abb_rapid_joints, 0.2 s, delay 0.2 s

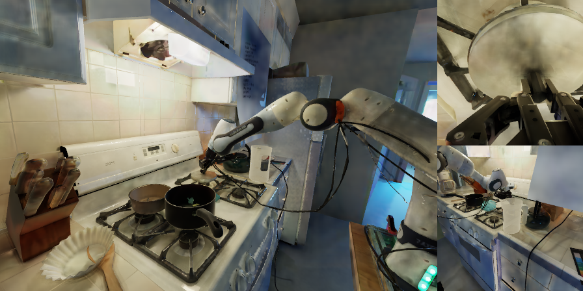R joints -7 57 0 -68 0 153 0, 863 -110 57, 45 -5 -89, 12 99 0, 22. Camera 271 677 413, 53 -83 -20, -84 -55 6
MoveAbsJ [-7.3,57.5,0.0,-68.1,0.3,153.5,-0.3], vmax, fine, tool0;
g_MoveTo 22.2;

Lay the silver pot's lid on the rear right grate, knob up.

MoveAbsJ [-7.2,57.5,-0.2,-68.1,0.8,153.0,0.1], vmax, fine, tool0;
g_MoveTo 50.1;
